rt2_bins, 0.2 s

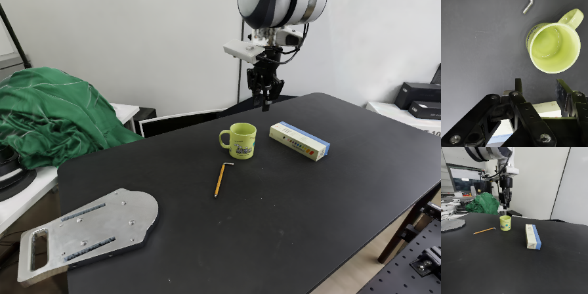R 605 -73 190, 0 0 -100, 100 -7 0, 44. Camera 127 380 471, 69 -46 -56, -54 -84 2

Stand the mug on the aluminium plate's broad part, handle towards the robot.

0 128 135 116 128 128 123 128
